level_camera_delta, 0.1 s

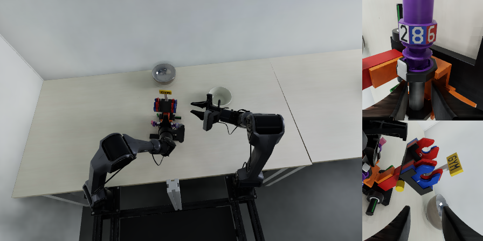R 49 827 511, -88 24 42, 4 -82 57, 33. L -96 941 474, -11 66 74, -8 74 -67, 25. Camera 998, -1 88 47, 100 1 0

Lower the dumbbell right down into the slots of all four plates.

R500500500500500500501 L501498503501499499501
